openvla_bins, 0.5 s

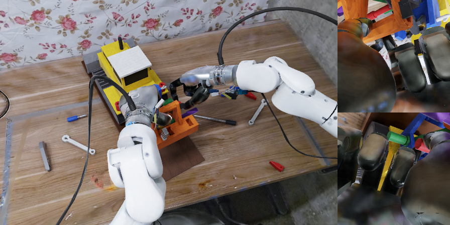R 29 -26 869, -64 67 39, 46 73 -51, 10, tips 54 -144 238, 54 -165 238, 48 -134 149, 70 -130 139, 78 -143 115. L -13 -8 770, 36 18 92, -57 -73 37, 18, tips -23 143 236, -24 169 236, -7 147 143, 14 148 139, 24 161 123. Camera 893, 0 -56 -83

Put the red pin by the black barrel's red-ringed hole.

127 128 128 129 128 127 47 127 130 129 128 127 128 128 128 128 128 128 128 128 128 128 130 132 129 135 126 129 0 128 128 128 128 128 128 128 128 128 128 128 128 128 128 128
